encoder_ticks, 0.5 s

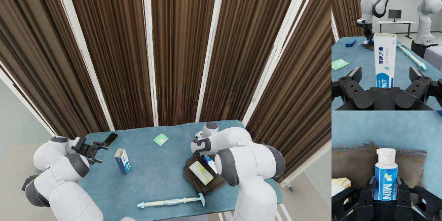R joints 2 22 -1 -128 -2 150 -78, 543 -244 54, -1 -2 -100, 59 -81 2, 32. L joints 44 47 -5 -83 -42 67 99, 495 420 184, -16 -96 -22, -99 17 1, 85. Camera -77 33 1138, 71 -1 -71, -3 -100 -1
2070,2298,2039,587,2024,3757,1158,32,2552,2585,1986,1100,1573,2806,3180,85

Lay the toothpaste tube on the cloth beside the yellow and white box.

2065,2290,2047,579,2050,3759,1142,60,2548,2587,1989,1104,1573,2805,3180,85
